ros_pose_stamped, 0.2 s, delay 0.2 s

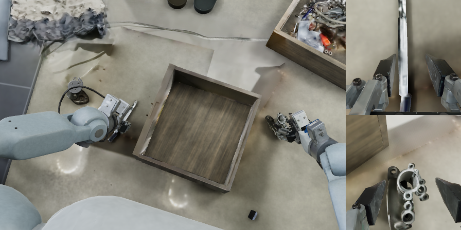R 515 -263 67, 51 40 -76, 71 -70 11, 65. L 364 261 23, 33 -9 -94, -26 -96 0, 37. Camera 108 6 1182, 27 8 -96, 29 -96 0
right_pose: {position: {x: 0.5154, y: -0.2629, z: 0.0674}, orientation: {x: -0.859, y: -0.378, z: -0.334, w: 0.083}}
right_gripper: {position: 0.0653}
left_pose: {position: {x: 0.3641, y: 0.2614, z: 0.0227}, orientation: {x: 0.976, y: -0.131, z: 0.171, w: 0.024}}
left_gripper: {position: 0.0371}

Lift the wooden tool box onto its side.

right_pose: {position: {x: 0.5137, y: -0.2626, z: 0.1099}, orientation: {x: -0.881, y: -0.344, z: -0.315, w: 0.075}}
right_gripper: {position: 0.0655}
left_pose: {position: {x: 0.3661, y: 0.2630, z: 0.0660}, orientation: {x: 0.980, y: -0.119, z: 0.161, w: 0.018}}
left_gripper: {position: 0.0378}
